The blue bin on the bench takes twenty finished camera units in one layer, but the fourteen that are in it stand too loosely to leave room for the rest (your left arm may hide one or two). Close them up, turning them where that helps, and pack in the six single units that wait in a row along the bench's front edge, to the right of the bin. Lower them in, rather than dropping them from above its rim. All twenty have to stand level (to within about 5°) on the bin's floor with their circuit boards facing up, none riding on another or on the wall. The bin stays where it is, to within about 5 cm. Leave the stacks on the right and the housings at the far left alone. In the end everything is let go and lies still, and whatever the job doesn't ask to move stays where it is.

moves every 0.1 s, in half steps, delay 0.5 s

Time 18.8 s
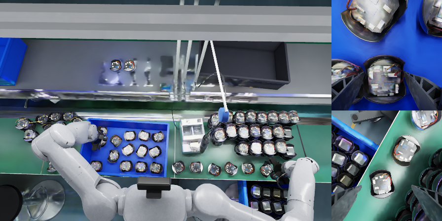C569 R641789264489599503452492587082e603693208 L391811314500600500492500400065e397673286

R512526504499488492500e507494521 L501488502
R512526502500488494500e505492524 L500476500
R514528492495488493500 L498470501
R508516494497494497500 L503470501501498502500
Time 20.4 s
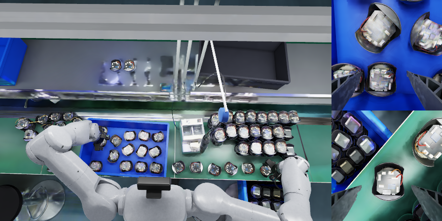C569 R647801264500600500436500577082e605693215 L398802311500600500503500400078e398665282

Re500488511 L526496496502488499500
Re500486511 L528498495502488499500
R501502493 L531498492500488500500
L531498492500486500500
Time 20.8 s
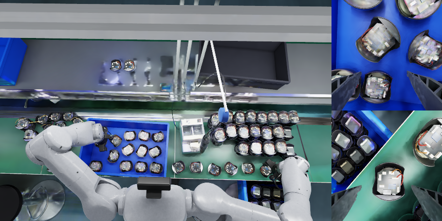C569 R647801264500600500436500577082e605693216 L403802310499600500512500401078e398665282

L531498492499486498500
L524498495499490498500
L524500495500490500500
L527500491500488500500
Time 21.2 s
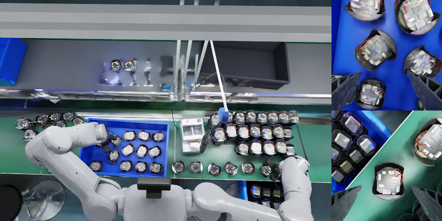C569 R648801264500600500436500577082e605692217 L408802308500600500521500402078e398664281

L531500487499488498500
Re500488511 L530500490500488500500
Re500486511 L527500491500488500500
R499502492 L528500490499488498500
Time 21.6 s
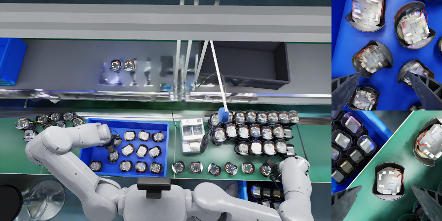C569 R648801264500600500436500577082e605692217 L413801307500600500530500405078e398665281

L528500489499488498500
L530500488500488500500
L528500490500488500500
L528500490499490498500
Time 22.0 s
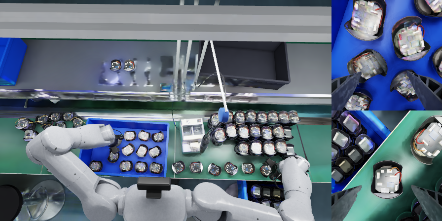C569 R648801264500600501436499577082e605691218 L419801306499600500539500408078e398665282

L523500493499490498500
L518500492500492500500
Re500488511 L517500493500492500500
Re500488511 L518500492500494500500
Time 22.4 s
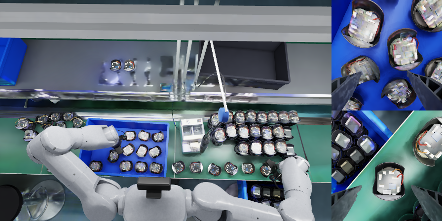C569 R648801264500600500436500577082e605690218 L424801304499600500547501412078e398666282

R501502493 L517498493500494500500
L514500492499494498500
L513500495500494500500
L511500495
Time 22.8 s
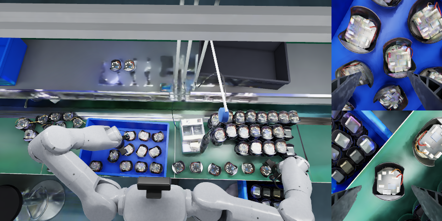C569 R647801264500600501436499577082e605690219 L428801303500600501553501415078e398667283

L511500495498498501500
L509500496497496499500
L510500498500496500500
Re500490511 L508500499502496499500
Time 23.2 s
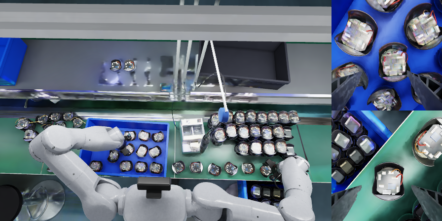C569 R647801264500600500436500577082e605689220 L431801302500600501557501418078e398668284

Re500488511 L511500495500496500500
R501502491 L511500495
L509500496500496500500
L508500494
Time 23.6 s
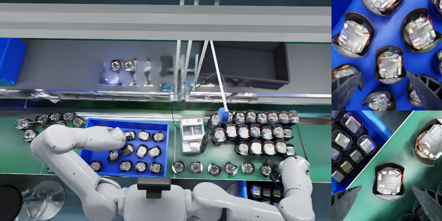C569 R648801264500600500436500577082e605689220 L433801301500600500560500420078e398668284

L509500496499496498500
L512500497499496498500
L506500500
hold
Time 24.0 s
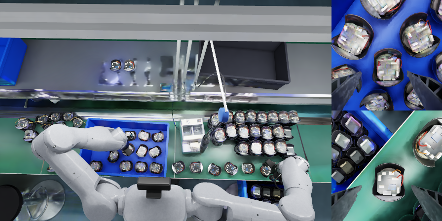C569 R647801264500600500436500577082e605688221 L435800301500600500562501422078e399668285

hold
hold
R499512503498502501500 L502512499
R499524503497504503500 L502524499
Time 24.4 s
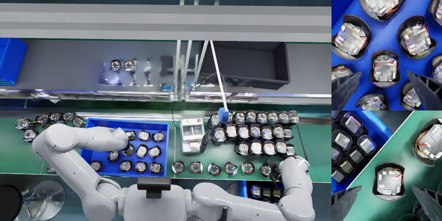C569 R648801264500600500436500577082e605687221 L437800300500600500564500423078e399669285

R496532502495504504500 L500530500500502500500
R496534500495504504500 L499530503
R496534500496504506500 L499530503501502502500
R496534500496504506500 L501530502
R496534500496504506500 L502530499500504500500
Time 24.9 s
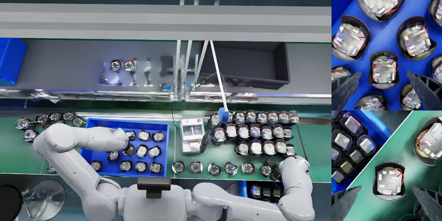C569 R648802264499600500437500578082e606688222 L437802300500600500564500424078e400670286

R496526500 L500524500
R496514500498502501468 L500512500498500501472
R496506500498500501468 L501502502500500500472
R497502497498500501480 L499500503500500500483
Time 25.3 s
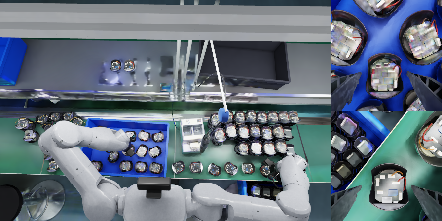C569 R648808264496600498440500580082e607693225 L437808300500600500563500423078e401674290

R497502499500500500487 L498500501500500500491
R497502499500500500487 L498500501500500500491
R497502499500500500487 L498500501500500500491
hold
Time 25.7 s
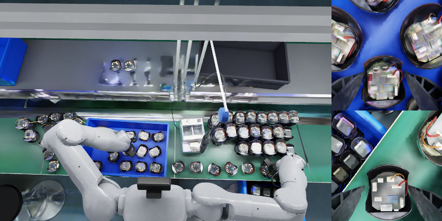C569 R647812265495600496441500581067e607697227 L437811300500600500562500422064e402677292

hold
R498490496 L498500501500542500490
R499478492 L498500501500584500490
R501480493 L498500501501556502490
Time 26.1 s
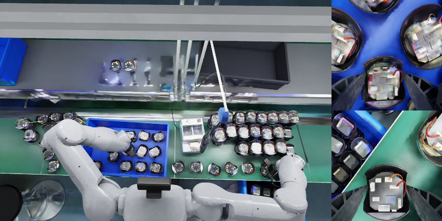C569 R647812265495600496441500581064e607697227 L437811300500600500562500422061e403677292

R505478496 L498500501501558502490
R501474497 L498500501500586500490
R502478499 L496500500499558503490
R502476499 L491498489500514504490
R501472497 L489498479
R503466497e496470500 L490496470
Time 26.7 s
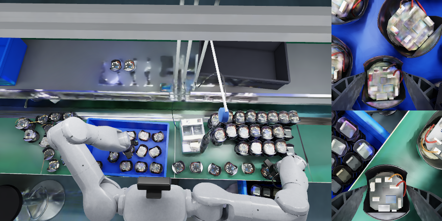C569 R647809263495600496441500581064e607694226 L438811300501600500524500403061e408675294

R502466495e494468502 L490496472
R502480490 L495498483
R495486493 L499498483
R485484500500502500490 L504498479
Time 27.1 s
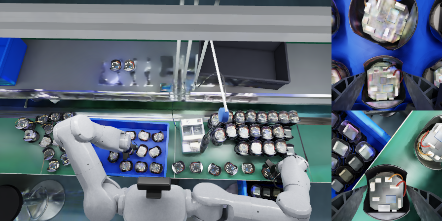C569 R646805262494600496441500581064e606691224 L437811299500600500493500400061e414672296

R478486500501506502490 L507498471
R477492503501508502490 L508500473
R475496502498508501490 L505500481
R473498503498506501490 L504500490
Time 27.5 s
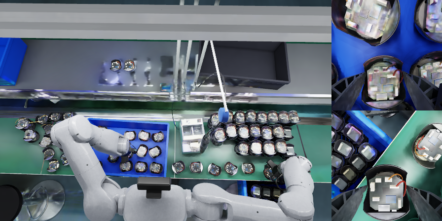C569 R646800261494600496441500581064e605686224 L435811294500600500493500400061e412672295

R476498504500506500490e495480509 L506500508
R477496503e495480509 L509500522
R485496495498502501490 L508500525
R482498499498504501490 L508502525
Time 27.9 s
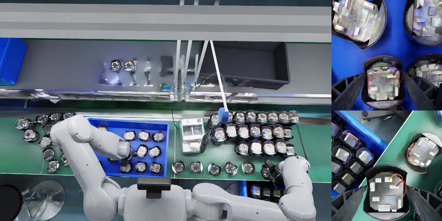C569 R641799261493600496445499584064e605684223 L436811290499600500493500400061e412672295

R477498503500508500490 L508502525
R472498505501508502490 L510500530
R475496502500506500490 L510500530
R475496502500506500490 L510500530
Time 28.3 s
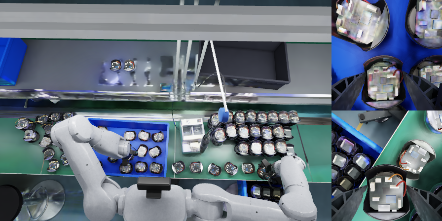C569 R636799262492600496448499585064e604681223 L437811292499600500493500400061e412672295

R473496503500506500490 L510500530
R473498503500506500490 L510500530
R484498502 L508502518
R484496502498504501490 L503502518
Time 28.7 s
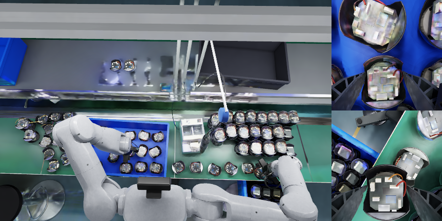C569 R631799262491600496453499588064e603679223 L438811297499600500493500400061e414672296

R480496504498506501490 L498500522
R472498505501506502490 L496500532
R473498503501506502490 L495500530
R474498500500506500490 L493500531
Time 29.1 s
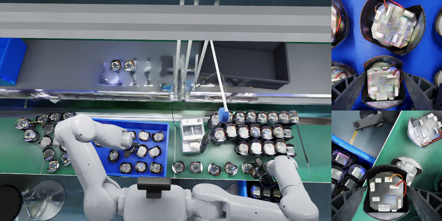C569 R626799262490599496456499590064e603677223 L439811303499600500493500400061e415672296

R486498502 L497502519
R483498501500504500490 L499502507
R479498502500506500490
R473498503499506503490 L501502497
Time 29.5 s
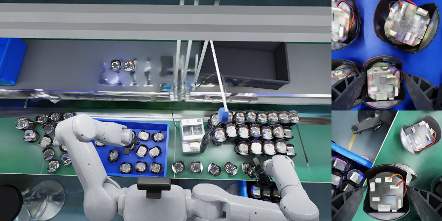C569 R621799263489599496460499592064e602676223 L439811307500600500493500400061e416672296

R473498503499506503490 L502502495
R472498505500508500490 L502502495499502498514
R472496505500508500490 L501502497499502498510
R472496505501508502490 L499502498500500500506
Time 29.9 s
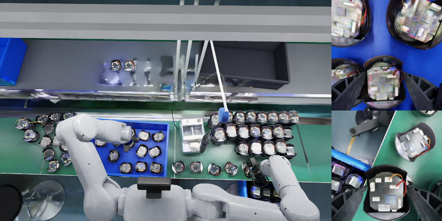C569 R617799263488599497464499593064e602675222 L438811311499600500493500400061e416673297

R474498504501510502490
R471498503499510503490
R471498503499508503490
R472496505501508502490
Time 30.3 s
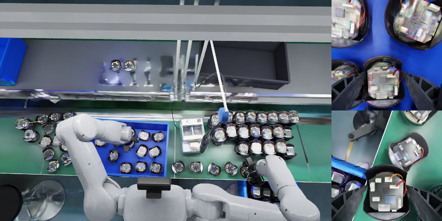C569 R611799264487599497469499595064e601674222 L438811310500600500493500400066e416673297

R474496506500508500490
R474498506500508500490
R473498509501508502490
R471498508501508502490
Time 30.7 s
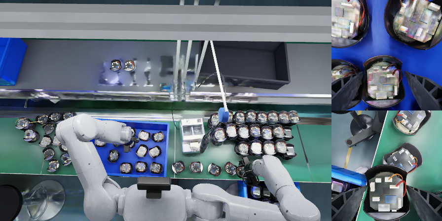C569 R605799264485599497476499597064e601673222 L438811310500600500493500400070e416673297

R471496508500506500490
R471496508501506502490
R473498509501508502490
R475498508500508500490
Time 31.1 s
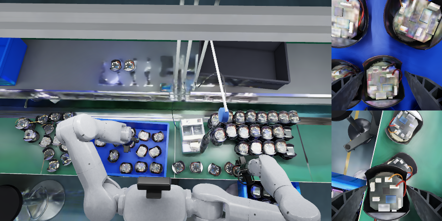C569 R599799265484599498482499598064e601673221 L438811310500600500493500400070e416673297

R474498506501506502490
R481498506
R485498506500504500490
R483498507500506500490
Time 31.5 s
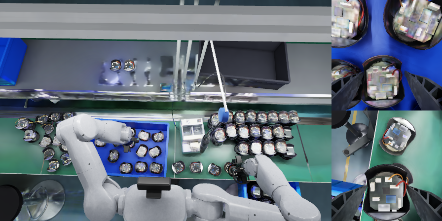C569 R594799266483598498487499599064e601673221 L438811310500600500493500400070e416673297

R480498508501506502490
R483500507
R486500508501504502490
R485498506
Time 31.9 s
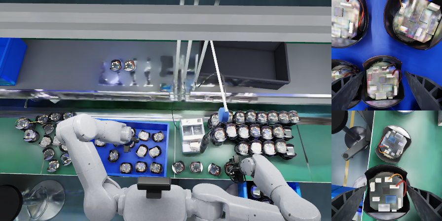C569 R590799266482598499491499600064e601673221 L438811310500600500493500400070e416673297

R487498505501504502490
R487498505
R490498506500504500490
R490498506
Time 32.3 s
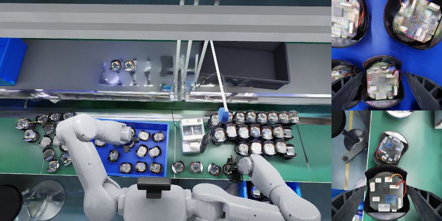C569 R586799267481598499495500600064e601673221 L438811310500600500493500400070e416673297

R490500506500504500490
R489500505
R489498505501502502490
R490498506501504502490
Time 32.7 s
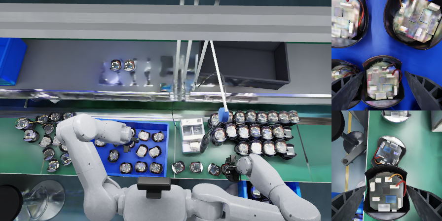C569 R584799267480598500498500600064e601674221 L438811310500600500493500400070e416673297

R492498506
R489498505501502502490
R490498506501504502490
R493500505
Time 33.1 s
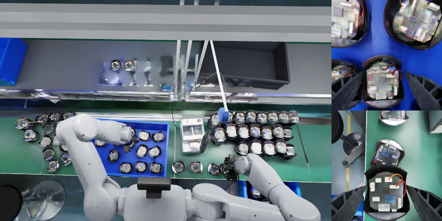C569 R582799268480598500500500600064e601674221 L438811310500600500493500400070e416673297

R496500506
R497498503
hold
hold
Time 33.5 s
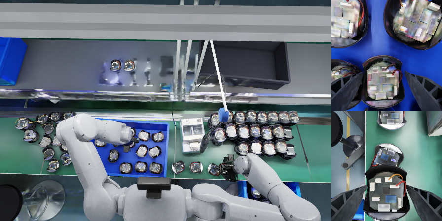C569 R580799268479598500503501600064e601674221 L438811310500600500493500400070e416673297

R502498504
hold
hold
hold
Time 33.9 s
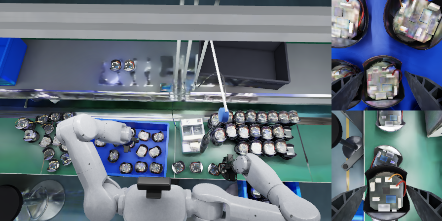C569 R579799268479598500504501600064e602675221 L438811310500600500493500400070e416673297

hold
L500476500
L500450500
L510442502
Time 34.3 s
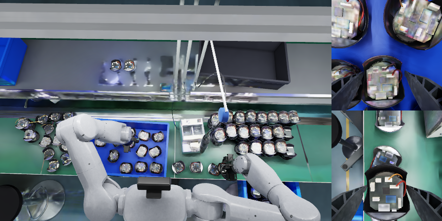C569 R579798269479598501504500600064e601675221 L438811310500600500493500400070e416672296

L519448499502496499500
L536456492502494499511
L546462492502494499511
L571454484502492499507
L590440478502488499500
L601434473501488497500
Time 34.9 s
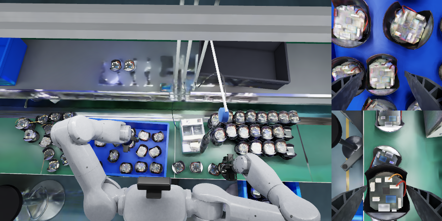C569 R579798269479598501504500600064e601675221 L439803309500600500494500400070e415666293

L602434475501488497500
L600436476504490498500
L597438477504490498500
L581452477502490499500
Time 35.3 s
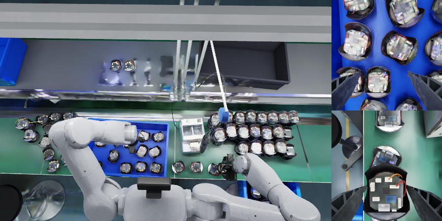C569 R579798269479598501504500600064e601675221 L450794306500600500502500400080e418661290

L569464483504490498500
L566476481504490498500
L566484477502492499500
L566488477502492499500
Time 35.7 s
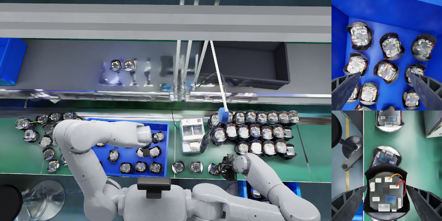C569 R579798269479598501504500600064e601675221 L470782299501600500513499401080e424655288

L565492475504490498500
L567496474504488498500
L565498473502488499500
L563506474502488499500
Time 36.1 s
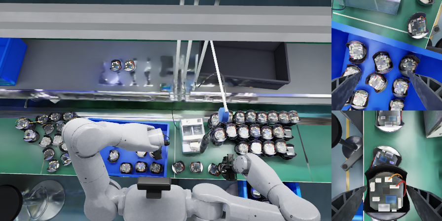C569 R579798269479598501504500600064e601675221 L484775294502600500522500402080e434651286

L562514472504486498500
L551532471504486498500
L542546472502488499500
L530560473500488500500e542554534
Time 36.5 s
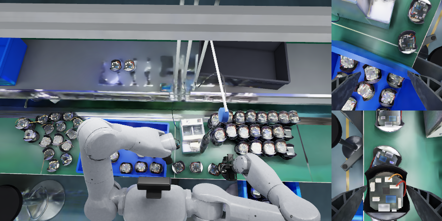C569 R579798269479598501504500600064e601675221 L497774288503600500531499405080e446650284

L524566475500488500500e530566546
L521562467497488499500
L513540479499492498500
L508532488500494500500e500548532
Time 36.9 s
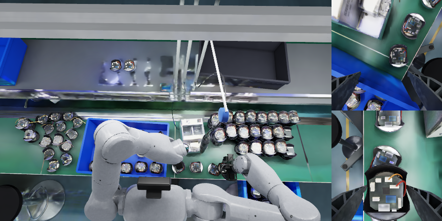C569 R579798269479598501504500600064e601675221 L508779282504600502542500409080e458652283

L510532492500494500500e493558540
L514532481497494497500
L512524487499494498500
L506520493e491546525
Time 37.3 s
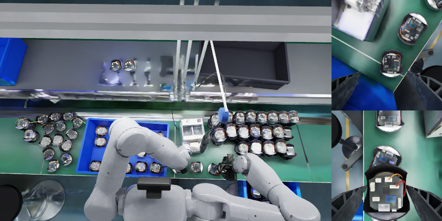C569 R579798269479598501504500600064e601675221 L513790277504600503549500413080e465663289

L506518498e481552532
L509516490497496497500
L508514492497496499500
L505512496e490536517
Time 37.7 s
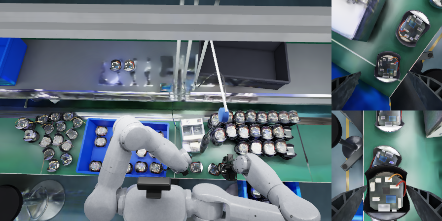C569 R579798269479598501504500600064e601675221 L515796275504600503552500415080e465671294

L504514498500496500500e488540518
L506508493
L504502500
L503500503
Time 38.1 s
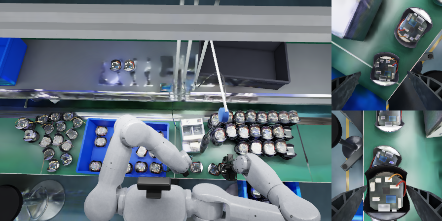C569 R579798269479598501504500600064e601675221 L516799273504600503554500416080e464678298

L503500503
hold
hold
hold
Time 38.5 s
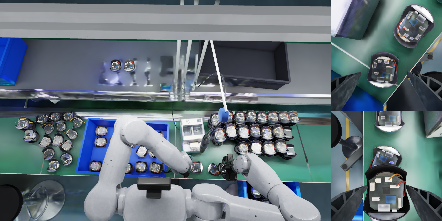C569 R579798269479598501504500600064e601675221 L516801273504600502555500417080e463683300

hold
L497512499500516500500
L494522500500530500500
L488542498501520502500
L493554499
L494546496
L497532497
